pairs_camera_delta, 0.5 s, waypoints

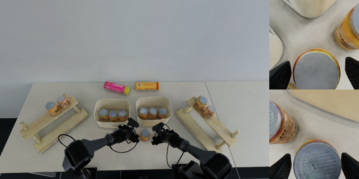R 163 316 1010, -22 21 95, 87 -40 28, 72. L -19 297 1014, 26 23 94, 78 52 -35, 73. Camera 1085, 1 -57 -82

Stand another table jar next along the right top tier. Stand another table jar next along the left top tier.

R: rotation rx=+0.0 ry=+0.5 rz=+0.7 grip=-50 | L: position x=-4 y=+3 z=+2 rotation rx=-0.5 ry=-0.6 rz=+0.1 grip=-52
